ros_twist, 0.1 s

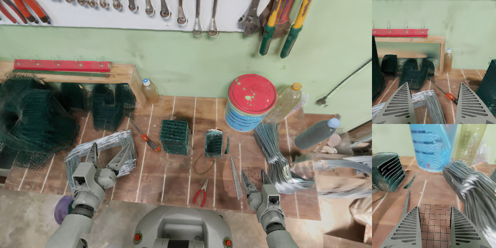R 456 -310 17, 78 5 -62, 7 -100 0, 74. L 514 241 181, 90 3 -44, 2 -100 -1, 119. Base. Camera 322 -85 857, 39 7 -92, 4 -100 -6

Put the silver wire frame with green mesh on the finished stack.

right_twist: {linear: {x: 0.003, y: -0.003, z: 0.005}, angular: {x: 0.00, y: 0.00, z: 0.00}}
right_gripper: {position: 0.070}
left_twist: {linear: {x: 0.000, y: 0.000, z: 0.000}, angular: {x: 0.00, y: 0.00, z: 0.00}}
left_gripper: {position: 0.119}
cmd_vel: {linear: {x: 0.000, y: 0.000}, angular: {z: 0.00}}
